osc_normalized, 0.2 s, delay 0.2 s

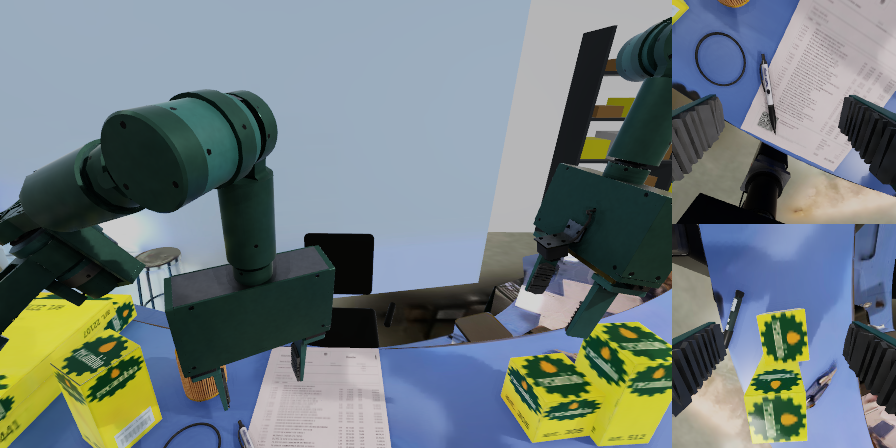R 385 -276 202, 0 18 -98, 100 -1 0, 80. L 326 93 135, 15 7 -99, 44 -90 0, 80. Base. Camera 43 1 451, 93 1 -38, 1 -100 -1

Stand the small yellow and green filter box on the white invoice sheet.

[-0.007, -0.016, -0.078, -0.048, -0.012, 0.029, -1.00, 0.000, 0.000, 0.000, 0.000, 0.000, 0.000, -1.00, 0.000, 0.000, 0.000]
